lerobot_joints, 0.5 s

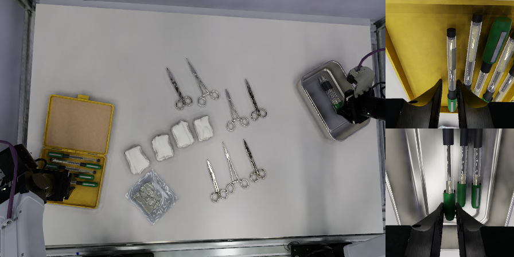R joints -13 120 91 -41 -16 -39, 448 -377 54, 37 20 -91, 49 -87 1, 15. L joints 33 100 55 -43 -5 -48, 228 444 18, -2 9 -100, 99 -14 -3, 17. Camera 303 199 850, 10 -13 -99, -1 -99 13
{"right_j1.pos": -12.6, "right_j2.pos": 119.9, "right_j3.pos": 91.2, "right_j4.pos": -41.4, "right_j5.pos": -16.1, "right_j6.pos": -38.9, "right_grip.pos": 17, "left_j1.pos": 33.3, "left_j2.pos": 99.8, "left_j3.pos": 54.8, "left_j4.pos": -42.7, "left_j5.pos": -4.7, "left_j6.pos": -47.8, "left_grip.pos": 21}

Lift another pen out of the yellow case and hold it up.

{"right_j1.pos": -12.9, "right_j2.pos": 121.8, "right_j3.pos": 87.8, "right_j4.pos": -37.4, "right_j5.pos": -16.3, "right_j6.pos": -39.1, "right_grip.pos": 0, "left_j1.pos": 33.1, "left_j2.pos": 100.8, "left_j3.pos": 54.8, "left_j4.pos": -42.2, "left_j5.pos": -4.8, "left_j6.pos": -47.6, "left_grip.pos": 21}
